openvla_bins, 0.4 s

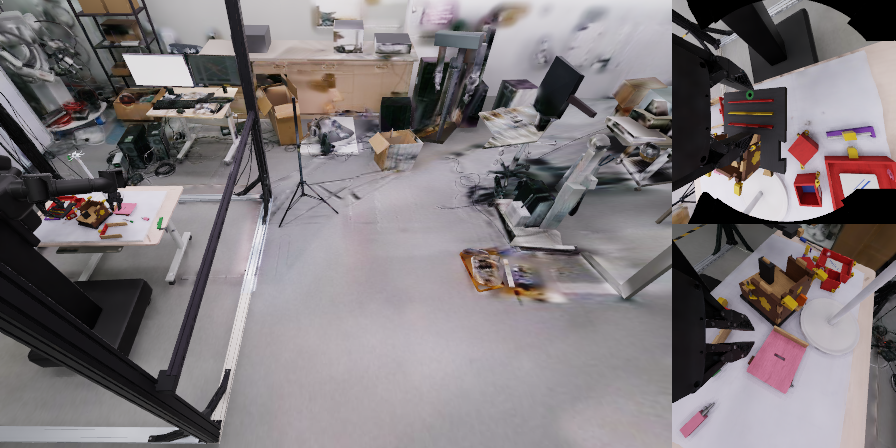R -1552 -108 2287, -42 56 72, 83 -9 55, 23. L -1858 -73 2165, 25 68 69, 15 -73 66, 81. Camera 1713, 0 -67 -74

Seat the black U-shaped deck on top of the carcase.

119 139 126 129 103 117 55 160 120 137 127 133 136 93
